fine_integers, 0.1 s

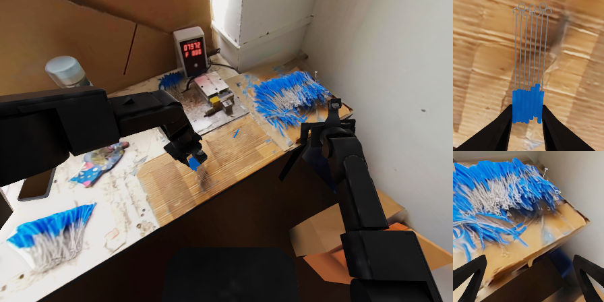R 610 -275 89, 84 -10 -53, -2 -99 16, 99. L 520 137 13, -18 -18 -97, -71 71 0, 34. Base. Camera 217 25 600, 50 0 -87, 0 -100 0
60990,-27516,8882,26207,858,14436,9949,52029,13704,1311,11061,-26804,1480,3434,0,0,0

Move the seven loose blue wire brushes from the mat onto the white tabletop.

60988,-27518,8872,26208,857,14433,9949,51533,13475,2238,11006,-26806,1350,0,0,0,3
